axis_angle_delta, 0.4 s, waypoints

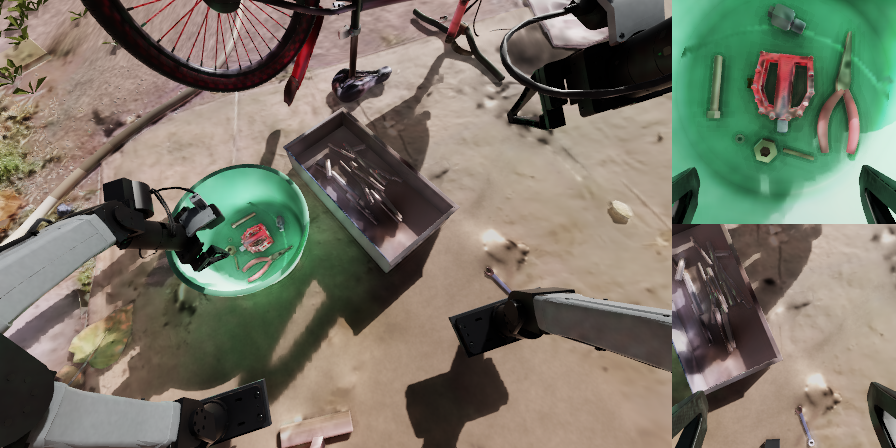R 271 -351 421, 48 1 -88, 1 -100 0, 98. L 370 263 134, 14 -37 -92, -92 -39 1, 98. Camera 84 -10 687, 38 -4 -92, -29 -95 -7

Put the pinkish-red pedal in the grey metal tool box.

left position: 0.4 -1.4 -1.6; rotation: -0.35 -0.03 -0.94 4.6
